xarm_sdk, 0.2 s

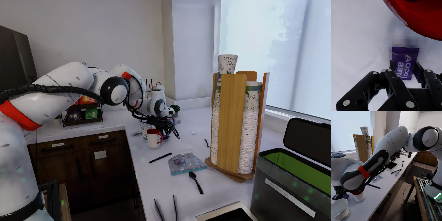R 735 311 25, 17 7 -98, -36 93 1, 38. Camera 143 -574 512, 54 79 -27, 82 -58 -4
arm.set_servo_cartesian([734.7, 311.1, 24.6, 179.5, 10.6, -159.1])
arm.set_gripper_position(364)

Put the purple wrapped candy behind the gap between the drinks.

arm.set_servo_cartesian([739.0, 312.7, 17.0, 180.2, 10.0, -159.8])
arm.set_gripper_position(3)
